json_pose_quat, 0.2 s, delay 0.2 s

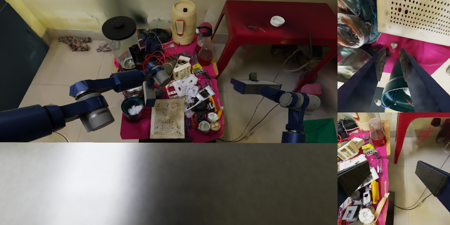R 575 -368 212, 74 4 -67, 2 -100 -5, 86. L 528 133 75, 1 22 -98, -99 -16 -5, 26. Base. Head 0 66. Camera 120 0 830, 41 1 -91, 0 -100 0
{"right": {"position": [0.575, -0.368, 0.212], "rotation": [0.025, -0.914, 0.002, -0.404], "gripper": 0.086}, "left": {"position": [0.528, 0.133, 0.075], "rotation": [0.087, -0.760, 0.641, 0.065], "gripper": 0.026}, "base": [0.000, 0.000, 0.000], "head": [0.000, 1.147]}

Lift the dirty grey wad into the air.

{"right": {"position": [0.575, -0.369, 0.212], "rotation": [0.023, -0.914, 0.002, -0.404]}, "left": {"position": [0.527, 0.140, 0.053], "rotation": [0.084, -0.758, 0.642, 0.086], "gripper": 0.025}, "head": [0.000, 1.145]}
